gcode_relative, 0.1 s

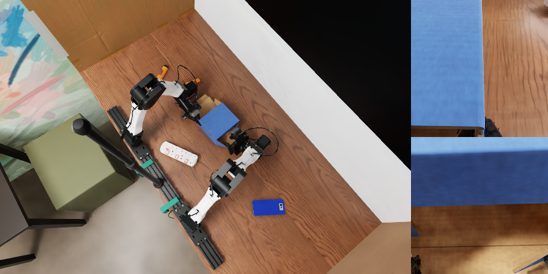R 419 -28 46, -7 84 -54, 100 8 -1, 76. L 331 128 72, 7 -94 -34, -100 -8 0, 2. Camera 56 -272 1349, 19 24 -95, 81 -59 1

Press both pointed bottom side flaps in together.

T1 G91 G1 X0.7 Y-7.9 Z1.7 A0.0 B0.0 C0.0 S75.8
T2 G91 G1 X0.0 Y0.0 Z0.0 A0.0 B0.0 C0.0 S0.0
